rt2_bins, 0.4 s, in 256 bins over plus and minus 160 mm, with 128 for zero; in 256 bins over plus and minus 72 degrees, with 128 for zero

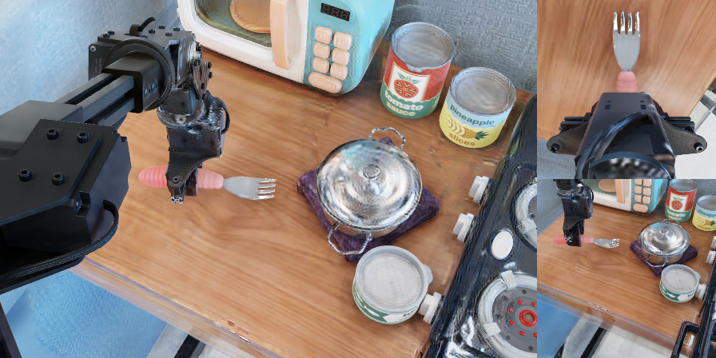R 296 119 53, -2 0 -100, -91 -42 2, 21. Camera 27 -126 582, 48 28 -83, 50 -86 0

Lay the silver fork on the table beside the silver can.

0 116 102 128 128 128 108 255
